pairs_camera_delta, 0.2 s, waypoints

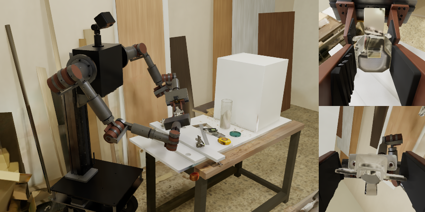R 118 60 1801, 14 -29 95, -95 23 21, 52. L 117 21 1845, 4 77 -64, -96 20 18, 30. Camera 887, 0 -94 -34

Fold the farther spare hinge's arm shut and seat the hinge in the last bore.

R: position x=-1 y=+0 z=-1 rotation rx=+2.1 ry=+0.3 rz=-1.2 grip=-5 | L: position x=-1 y=-1 z=-2 rotation rx=-1.8 ry=+1.1 rz=-0.2 grip=-6
